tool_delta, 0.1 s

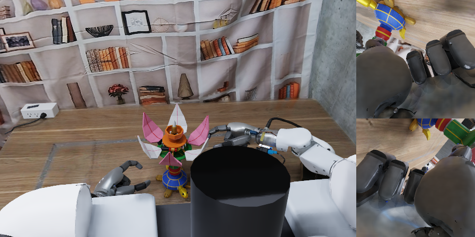R 120 669 760, -86 36 -36, 27 -28 -92, 63, tips -40 -137 230, -36 -209 230, -7 -148 128, 12 -151 122, 32 -151 116. L -116 716 651, 76 50 41, -47 -1 88, 59, tips -49 135 234, -49 205 233, -12 147 136, 10 150 133, 29 151 125. Camera 813, 0 59 81, 100 0 0

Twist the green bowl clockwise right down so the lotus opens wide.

R500499496500500500502t500500500i500500500 L500500500500500500503t500500500i500500500r500500500
